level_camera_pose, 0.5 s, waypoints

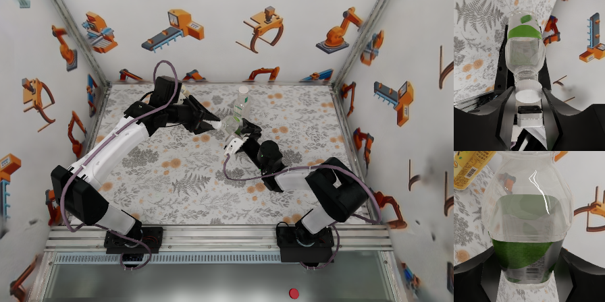R 51 754 528, -58 -5 81, 55 -76 34, 54. L -40 665 483, 67 61 43, 47 -79 39, 31. Camera 944, 1 87 49, 100 -1 0
R513689382442495581555424534054 L490666371567561543547421539031

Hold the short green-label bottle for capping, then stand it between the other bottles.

R513688382443495582555424534051 L492669372566562541548422540020
